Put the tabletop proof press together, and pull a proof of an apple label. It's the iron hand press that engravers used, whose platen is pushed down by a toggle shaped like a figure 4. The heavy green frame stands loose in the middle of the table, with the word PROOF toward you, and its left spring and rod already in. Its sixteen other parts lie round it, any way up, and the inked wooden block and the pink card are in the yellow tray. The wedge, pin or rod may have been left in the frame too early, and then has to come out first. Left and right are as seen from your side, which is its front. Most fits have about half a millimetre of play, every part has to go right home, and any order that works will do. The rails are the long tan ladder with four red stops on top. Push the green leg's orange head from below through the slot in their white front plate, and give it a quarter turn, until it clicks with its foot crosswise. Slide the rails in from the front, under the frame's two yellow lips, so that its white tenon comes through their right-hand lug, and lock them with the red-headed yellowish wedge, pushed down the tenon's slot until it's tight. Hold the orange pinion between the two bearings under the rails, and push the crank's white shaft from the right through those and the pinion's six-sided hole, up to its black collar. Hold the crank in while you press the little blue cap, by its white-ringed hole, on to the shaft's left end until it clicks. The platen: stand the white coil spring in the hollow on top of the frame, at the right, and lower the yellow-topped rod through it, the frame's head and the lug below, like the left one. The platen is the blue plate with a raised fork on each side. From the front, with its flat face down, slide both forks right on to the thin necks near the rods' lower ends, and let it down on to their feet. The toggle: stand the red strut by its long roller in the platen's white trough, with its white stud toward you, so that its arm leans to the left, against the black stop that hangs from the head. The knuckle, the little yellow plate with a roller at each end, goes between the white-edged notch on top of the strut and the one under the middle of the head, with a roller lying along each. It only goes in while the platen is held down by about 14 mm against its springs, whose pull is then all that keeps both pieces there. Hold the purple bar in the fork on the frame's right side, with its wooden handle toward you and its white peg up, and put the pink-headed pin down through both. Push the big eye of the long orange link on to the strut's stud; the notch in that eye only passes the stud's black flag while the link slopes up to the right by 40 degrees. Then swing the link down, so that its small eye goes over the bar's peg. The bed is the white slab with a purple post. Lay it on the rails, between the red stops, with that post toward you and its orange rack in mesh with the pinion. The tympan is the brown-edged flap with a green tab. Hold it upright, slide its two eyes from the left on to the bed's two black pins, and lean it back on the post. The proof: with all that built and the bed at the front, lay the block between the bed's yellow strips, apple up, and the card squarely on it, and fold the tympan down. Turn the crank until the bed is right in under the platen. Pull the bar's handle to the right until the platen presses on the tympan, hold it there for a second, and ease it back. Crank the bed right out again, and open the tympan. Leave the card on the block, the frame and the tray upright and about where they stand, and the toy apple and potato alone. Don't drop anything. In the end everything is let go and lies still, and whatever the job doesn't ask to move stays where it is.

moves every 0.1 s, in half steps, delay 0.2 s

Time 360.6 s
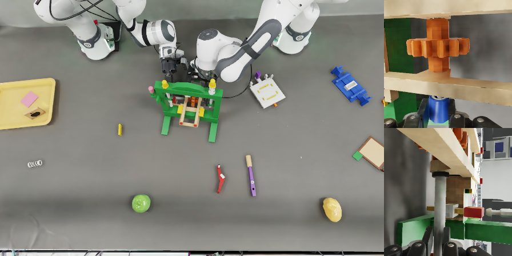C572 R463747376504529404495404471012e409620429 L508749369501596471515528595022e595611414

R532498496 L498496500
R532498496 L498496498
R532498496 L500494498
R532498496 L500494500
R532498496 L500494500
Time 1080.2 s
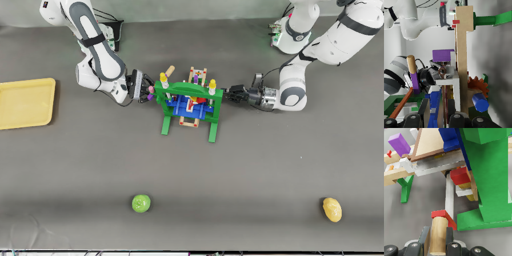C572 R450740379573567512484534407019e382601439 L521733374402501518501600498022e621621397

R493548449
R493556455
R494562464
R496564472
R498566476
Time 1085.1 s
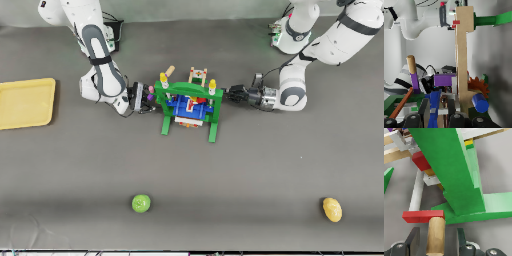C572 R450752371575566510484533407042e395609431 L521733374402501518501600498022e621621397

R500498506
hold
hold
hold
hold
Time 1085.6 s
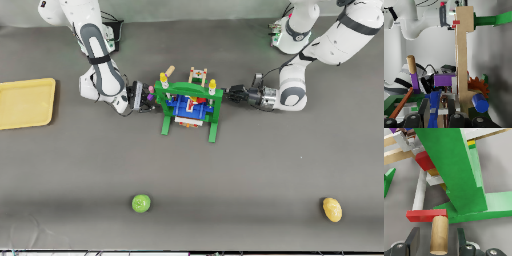C572 R449751372575565511483534407042e394608432 L521733374402501518501600498022e621621397

hold
R494496498
R490492497
R476480496
R464468498
R456454503504500498500
R453444509508500495500
R467438516519504489500
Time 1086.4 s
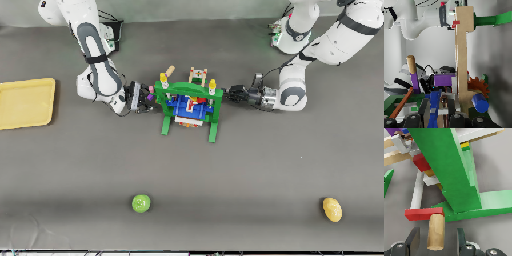C572 R447749370575565509482534408042e392607432 L521733374402501518501600498022e621621397

R481438523525506486500
R496440528533510480500
R504446530539512478500
R508450531542512477500
R508452529542512477500
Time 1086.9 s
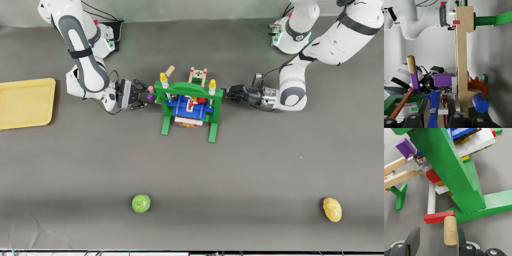C572 R444739372581558511478547414042e383603434 L521733374402501518501600498022e621621397

R508452525542514477500
R509450523542516477500
R513446519542518475500
R515444517542520475500
R515444515542522475500
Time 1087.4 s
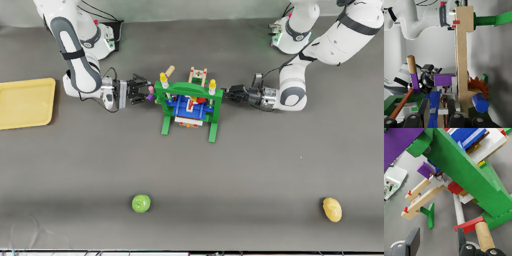C572 R447731378589543516478571433042e380602434 L521733374402501518501600498022e621621397

R515444515542522475500
R517444515542522475500
R517444515542522473500
R517444515542522473500
R515444515542522475500
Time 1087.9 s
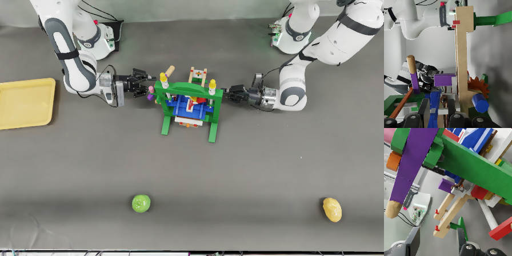C572 R451723383596526514482589457042e377601434 L521733374402501518501600498022e621621397

R515444515542522475500
R515442513542522475500
R513444511538522476500
R509450511533520478500
R506458506523516481500
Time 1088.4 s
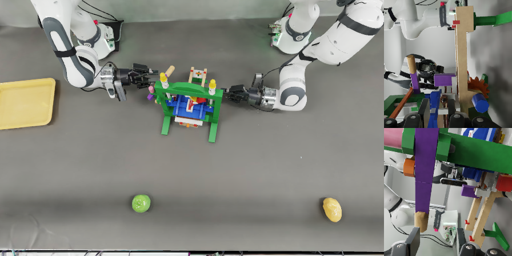C572 R455715387599510506491599485042e375600435 L521733374402501518501600498022e621621397

R502466502517512485500
R500474496509508491500
R501482492504504492500
R501484492502504494500
R501488490
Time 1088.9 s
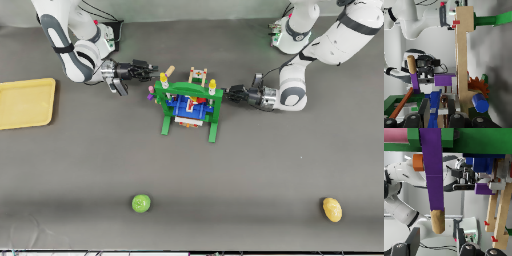C572 R456710389600502499498600499042e372599437 L521733374402501518501600498022e621621397

R501490490
R499490492
R496492494
R496496494
hold
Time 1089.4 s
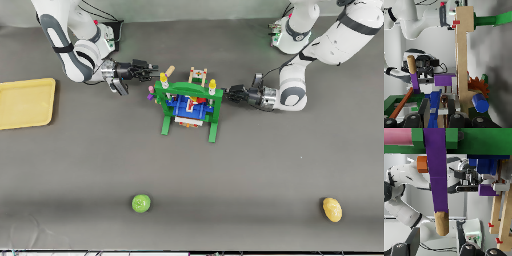C572 R457709389600500498500600500042e372599437 L521733374402501518501600498022e621621397

hold
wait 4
R510502501
R518504501
R532506500498500502500
R544508501496500504500
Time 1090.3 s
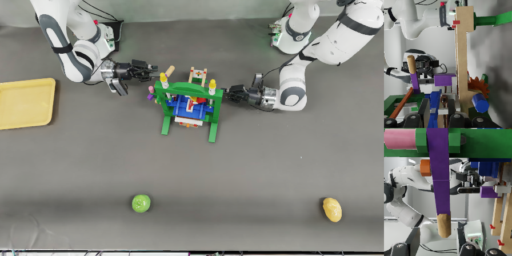C572 R456708388600499497501600500042e371599437 L521733374402501518501600498022e621621397

R540510499496498504500
R542514499494498506500
R540516495494498508500
R538520494494498508500
R534520494494498508500
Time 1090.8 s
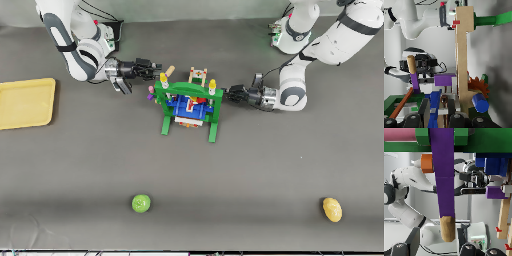C572 R461707389600498496502600501042e373599438 L521733374402501518501600498022e621621397

R534522494496498508500
R532524494496498508500
R530524494496498508500
R528524494496496508500
R528526494496496508500
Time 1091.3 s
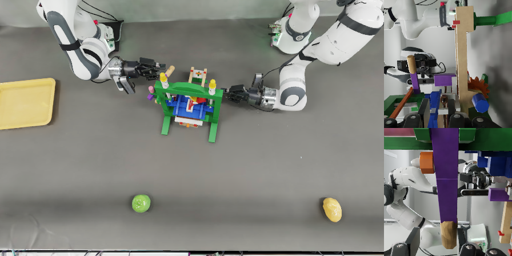C572 R465706389600498495502600500042e374599439 L521733374402501518501600498022e621621397

R524526494496498508500
R524526494497498508500
R520528495498498506500
R520526495498496506500
R518526495498496506500
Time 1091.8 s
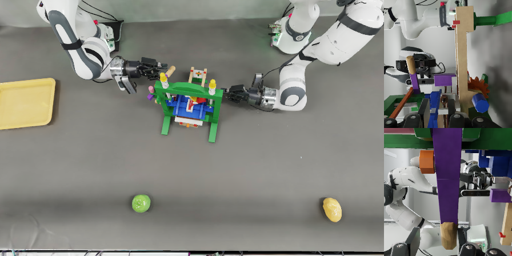C572 R467706389600498495502600499042e374599439 L521733374402501518501600498022e621621397

R518526495498496506500
R516524495498498506500
R510520495
R504512496
R498504496
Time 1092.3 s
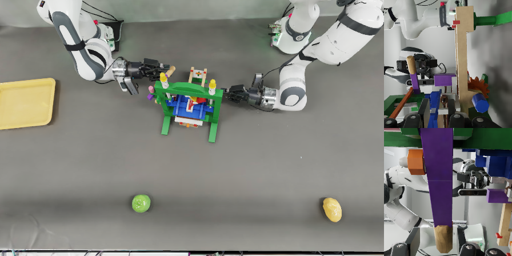C572 R469708389600500497500600499042e377599438 L521733374402501518501600498022e621621397

R494496496
R494492498
R494492500
R496492504
R498492506
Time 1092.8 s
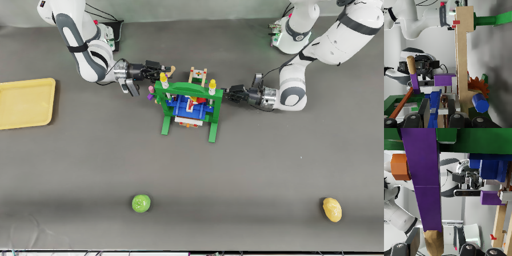C572 R469710388600502497498600498042e379600437 L521733374402501518501600498022e621621397

R498492506
R498492506
R498492506
R498494504500500500460
R496496504500500500460
R496498506500500500460
R496500506500500500475
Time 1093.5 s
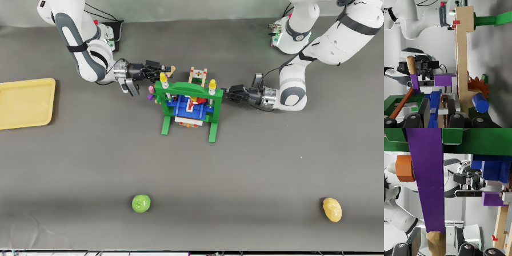C572 R470709387600501497499600498032e379600438 L521733374402501518501600498022e621621397

R498502504500498500479
R498502504500498500479
R498502504500498500479
R498502504
R498502504
R498502504
R498502504
R498502504
R498502504
R498502504
R498502504
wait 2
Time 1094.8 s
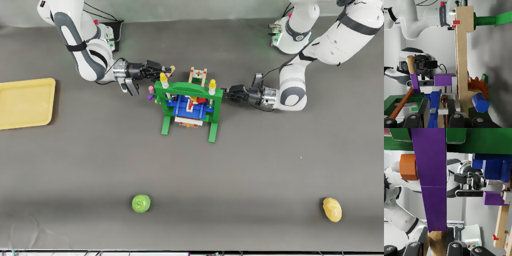C572 R469709388600501496499600498020e378600438 L521733374402501518501600498022e621621397

hold
hold
R498502504500496500490
R494502506500492500490
R483500511500480500490
R475500514500472500490
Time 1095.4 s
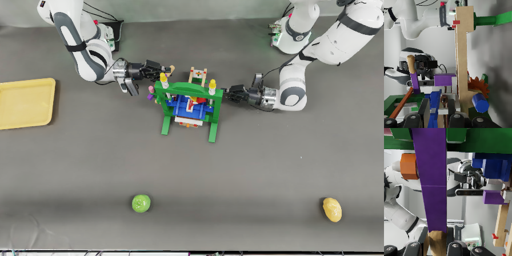C572 R469709388600501498499600498020e378600438 L521733374402501518501600498022e621621397

R467500516502460500490
R465500516502452500490
R465502514502446500490
R467504512502444500490
R467506508502442500490
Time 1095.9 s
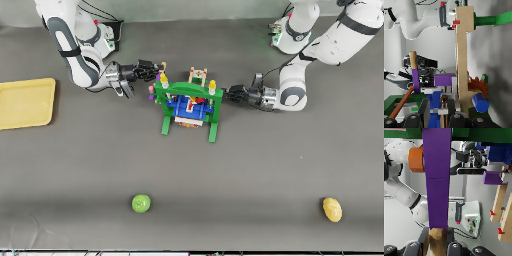C572 R460708392599501517499600497020e377601434 L521733374402501518501600498022e621621397

R467506508502442500490
R466506504502440500490
R464504504502438502490
R464504500502438502490
R464504498502438502490
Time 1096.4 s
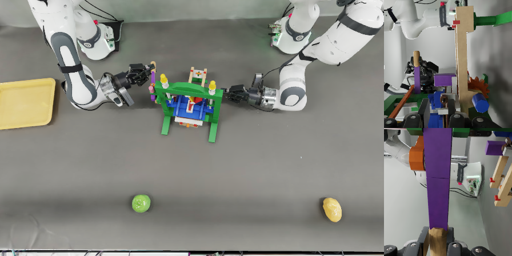C572 R450708393588501547501600497020e384607424 L521733374402501518501600498022e621621397

R466504498502440502490
R468504496502442500490e534562440
R468504494502446500490e528558444
R466504492502450500490
R472504494502464500490
